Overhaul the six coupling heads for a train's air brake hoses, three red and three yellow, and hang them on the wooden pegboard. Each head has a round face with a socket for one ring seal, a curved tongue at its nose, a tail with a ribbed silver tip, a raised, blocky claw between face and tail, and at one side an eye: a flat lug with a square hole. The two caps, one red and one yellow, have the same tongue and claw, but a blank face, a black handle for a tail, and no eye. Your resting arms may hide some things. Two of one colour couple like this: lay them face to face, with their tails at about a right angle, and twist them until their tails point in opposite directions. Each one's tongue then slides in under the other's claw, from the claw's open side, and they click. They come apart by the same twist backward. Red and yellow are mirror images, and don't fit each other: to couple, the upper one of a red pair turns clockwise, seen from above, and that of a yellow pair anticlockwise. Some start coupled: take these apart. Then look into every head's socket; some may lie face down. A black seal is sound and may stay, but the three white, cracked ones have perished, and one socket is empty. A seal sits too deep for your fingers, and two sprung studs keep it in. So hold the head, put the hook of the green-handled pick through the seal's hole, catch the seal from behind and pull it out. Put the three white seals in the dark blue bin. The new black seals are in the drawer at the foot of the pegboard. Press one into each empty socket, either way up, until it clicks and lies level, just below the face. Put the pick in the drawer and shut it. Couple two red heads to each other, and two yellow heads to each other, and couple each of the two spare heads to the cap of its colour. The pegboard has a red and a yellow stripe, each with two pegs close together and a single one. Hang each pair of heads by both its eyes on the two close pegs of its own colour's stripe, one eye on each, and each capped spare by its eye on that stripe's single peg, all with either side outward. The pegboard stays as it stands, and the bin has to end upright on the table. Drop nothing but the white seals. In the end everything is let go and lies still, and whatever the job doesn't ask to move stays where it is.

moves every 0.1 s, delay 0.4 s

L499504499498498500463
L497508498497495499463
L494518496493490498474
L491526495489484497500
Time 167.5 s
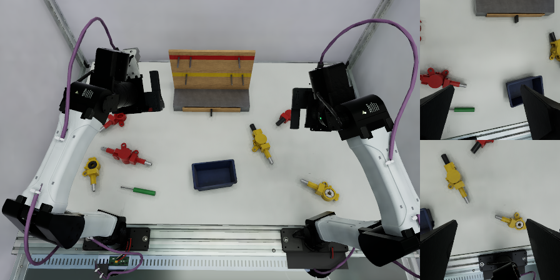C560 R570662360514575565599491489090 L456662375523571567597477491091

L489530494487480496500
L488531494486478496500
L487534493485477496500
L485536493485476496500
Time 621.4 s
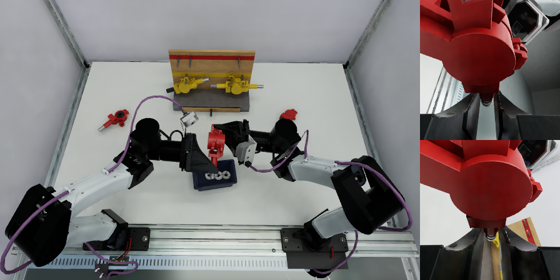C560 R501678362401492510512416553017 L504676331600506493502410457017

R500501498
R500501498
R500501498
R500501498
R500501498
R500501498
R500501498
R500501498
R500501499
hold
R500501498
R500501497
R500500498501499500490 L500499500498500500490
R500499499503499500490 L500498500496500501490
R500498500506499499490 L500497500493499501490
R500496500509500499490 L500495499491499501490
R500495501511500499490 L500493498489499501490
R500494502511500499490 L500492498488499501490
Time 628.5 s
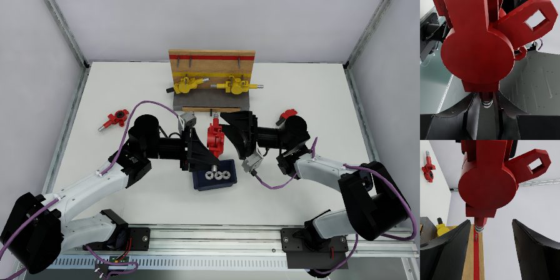C560 R510668363401490506510400500055 L505667332600508498508401510017

R504508504497502499500 L496507551494471509490
R504508504497502499500 L496509552493470509490
R503507504497502499500 L495510553493470509490
R502505504497502499500 L494508553493469509490
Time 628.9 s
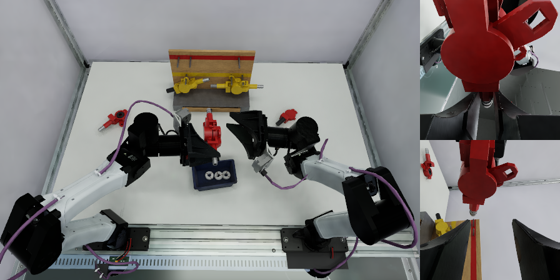C560 R513668362401490504510400499055 L505668341598514516511402514017

R502504504 L493506553493469508490
R502504504 L493505552493469507490
R501503503 L492505551493469507490
R501502502 L493506549493469507490
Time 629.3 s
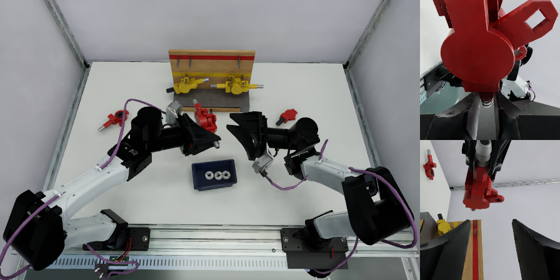C560 R513669362401491504509400500055 L505671355589524540516404522017

L493505547493469507490
L493504547493469507490
L491504548493468506490
R500498501 L490504547494468507490
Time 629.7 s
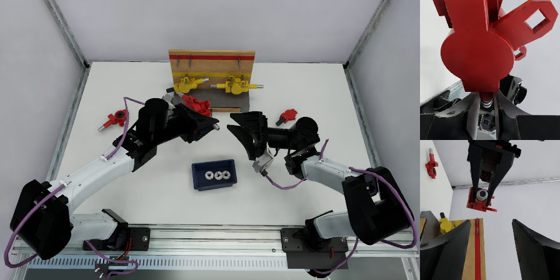C560 R513670363401491505509400502055 L503674370572534561517407531017

R500498501 L489505546494468507490
L488506544494468507490
L487506544494468507490
L486507542494467507490
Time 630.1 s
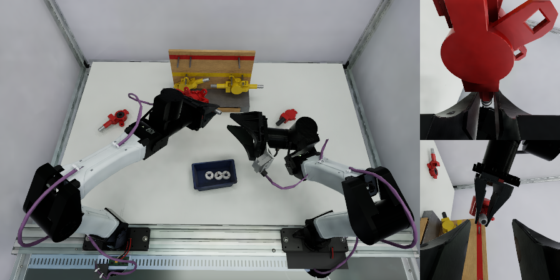C560 R513670363401492506509400503055 L503675384551542575515410540017

L485507539494469507490
L485507532495472507490
L484507524496476507490
L484506518497481506490
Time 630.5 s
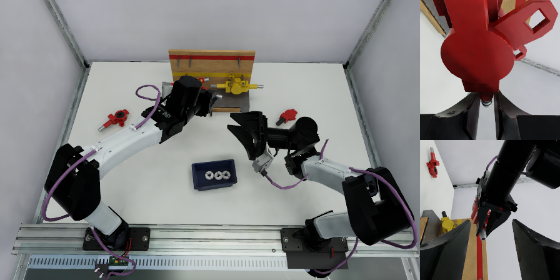C560 R513670363401492506509400503055 L503677399527549583510413548017

L486505513497486505490
L488504510498489503490
L488502508498491503490
L488502508499492502490
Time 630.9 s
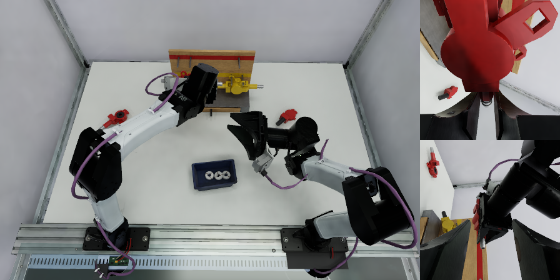C560 R513670363401492506509400503055 L502678410507552585504415552017

L489501505499493502490
L489501506500493502490
L488501507500493502490
L488500509500493502490
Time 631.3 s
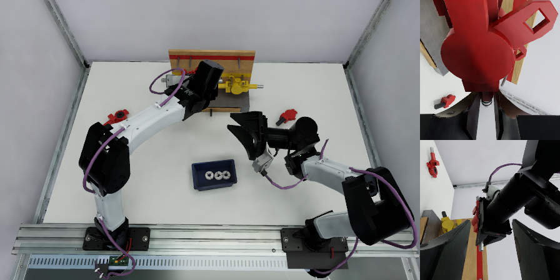C560 R513670363401492506509400503055 L503679413503554584503416554017

L487499507500494502490
L487499505500494502490
L487499502500494502490
L488498501500494502490
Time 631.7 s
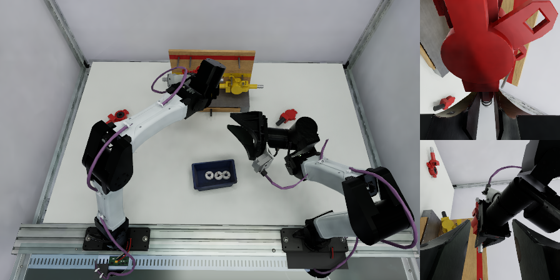C560 R513670363401492506509400503055 L503680414502554584503416554017

L488498501500495502490
L488498501500495502490
L489499501500495501490
L491499501500496501490
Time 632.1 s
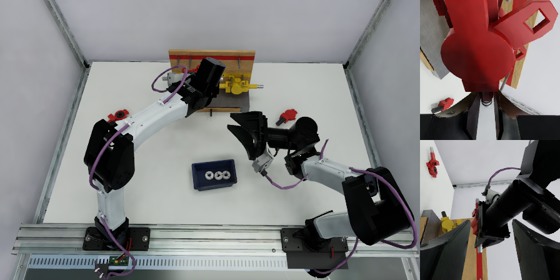C560 R513670363401492506509400503055 L503680415502554584503416554017

L494497500
L497497500
L500497500
L501497500
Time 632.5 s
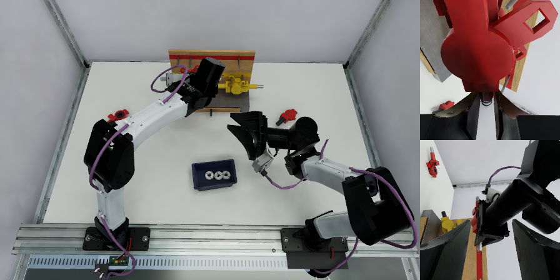C560 R513670363401492506509400503055 L501680415498554584503416554017

L501497500
L501498499
hold
hold
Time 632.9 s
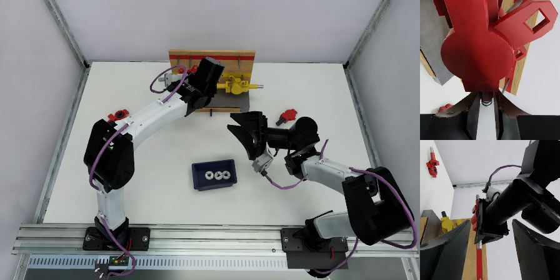C560 R513670363401492506509400503055 L500680415496554584502416554017

L499500500
L497502501501502500490
L494506504501504501490
L491509505502506502490
L490512505502508503490
L493509504502509502490
L498501502503509500490
L502497502504509499490
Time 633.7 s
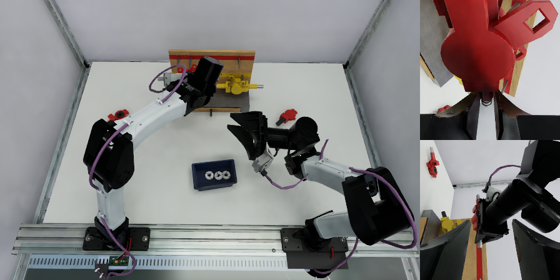C560 R513670363401492506509400503055 L498682417495554584503416554017

L504496502504508499490
L504497501504508499490
L504498502503506499490
L504500502502506499490
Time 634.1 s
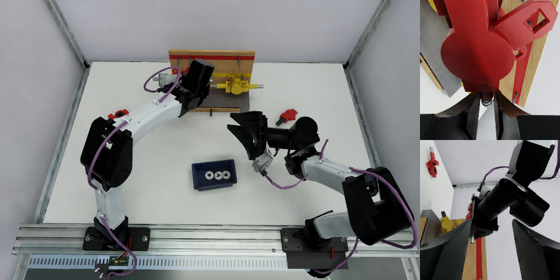C560 R513670363401492506509400503055 L494686419497554584507416554017

L505499502502505499490
L506500502501505499490
L506501501501504499490
L506501500501504499490
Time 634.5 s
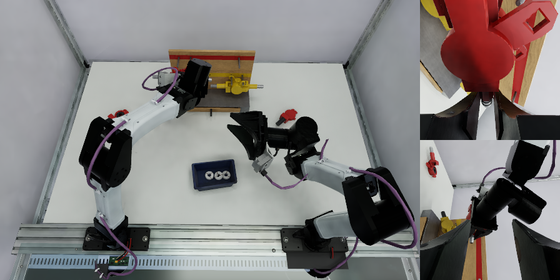C560 R513670363401491506509400503055 L494686420499553585509415553017

L506501500501504500490
L506501500501504500490
L506501500501504500490
L505501500501504499490
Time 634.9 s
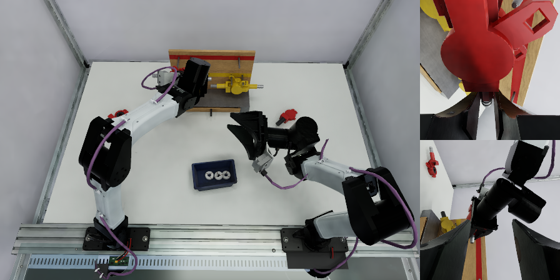C560 R513670363401491506509400502055 L494686421500552585509415552017

L504503500
L502504499
L500505499
L499504499
L498502500
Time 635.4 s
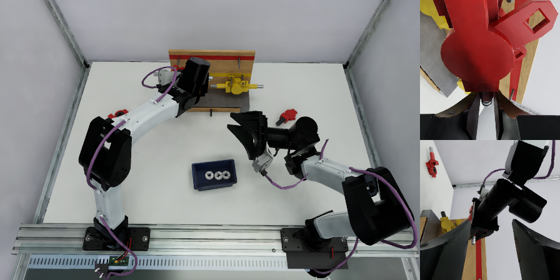C560 R513670363401491506509400502055 L495685421503551586510414550017

L498502500
L498501500
hold
hold
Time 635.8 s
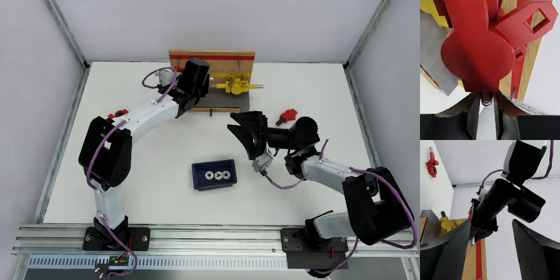C560 R513670363401491506509400502055 L495686421504551586510414550017

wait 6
L499502499
L499504499
L499507499
L498509499
L498511499
L498512499
L498510499497499502490
L498509499497499502490
L498509499497499502490
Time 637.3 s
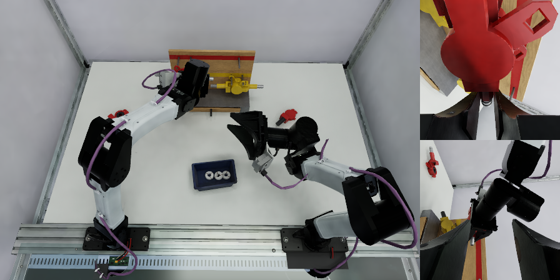C560 R513670363401491506509400502055 L495686421504550587509413549017

L498509499497499502490
L498509499497499502490
L498509499497499502490
L498509499497499502490
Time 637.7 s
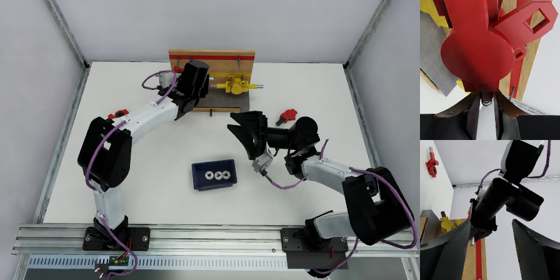C560 R513670363401491506509400502055 L495686421504549587509413549017

L498509499497499502490
L498509499497499502490
L498509499497499502490
L499507500
L502502501
L504501501
L504501501
L504501501
L504501500
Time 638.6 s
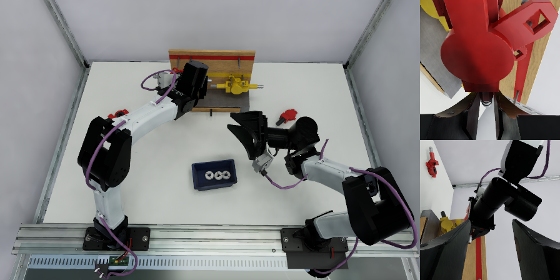C560 R513670363401491506509400502055 L494688421502552586510415551017

L503501499
L503501498
L502501499
L502502499
